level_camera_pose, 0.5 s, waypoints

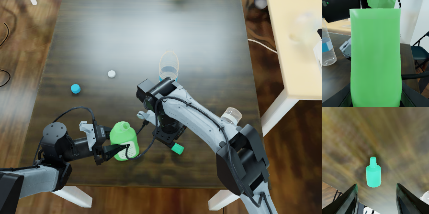R 46 816 302, 16 98 -11, 57 0 82, 51. L -107 748 277, 95 13 29, 30 -4 -95, 41. Camera 883, 1 89 45, 100 -1 0
R511704325516598489557500582051 L473687319595513529530496405041

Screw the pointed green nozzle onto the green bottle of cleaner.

R514717323518597486557501582052 L473687319595513529530496405030
